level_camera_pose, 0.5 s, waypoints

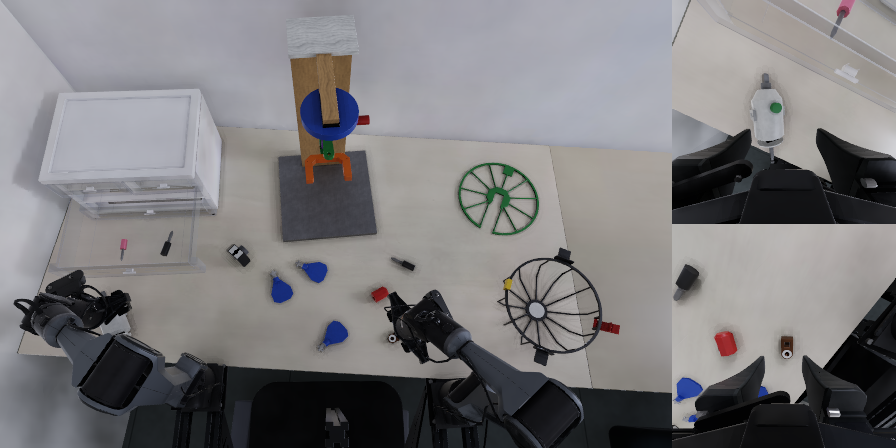R 177 1013 135, -2 100 2, 40 3 -91, 48. L -507 977 166, -1 99 16, 89 -6 45, 84. Camera 1088, 2 93 37, 100 -2 0
R544753284498600502540503409048 L373744291499599516589494545084

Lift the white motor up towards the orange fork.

R545754283501600500541500409048 L371748287499600504587498549084
